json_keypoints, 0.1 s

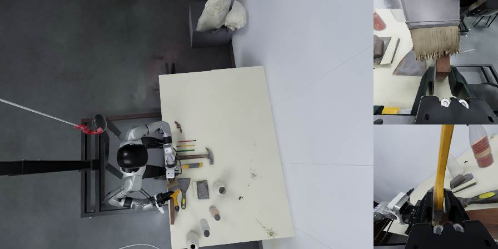R 192 -233 130, 97 25 4, 21 -74 -63, 18. L 183 -160 53, -6 -86 -51, -100 7 0, 22. Camera 283 -45 1360, 3 18 -98, 99 -11 1
{"right": {"points": [75.3, -262.2, 125.2, 187.5, -218.6, 141.5, 195.6, -246.5, 117.8]}, "left": {"points": [189.6, -56.6, 114.2, 161.7, -158.2, 53.3, 203.5, -161.1, 53.2]}}

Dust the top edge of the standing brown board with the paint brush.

{"right": {"points": [75.2, -257.8, 136.3, 188.9, -218.9, 143.4, 193.0, -233.5, 130.5]}, "left": {"points": [189.9, -56.5, 114.2, 172.7, -158.9, 53.2, 193.0, -160.3, 53.2]}}
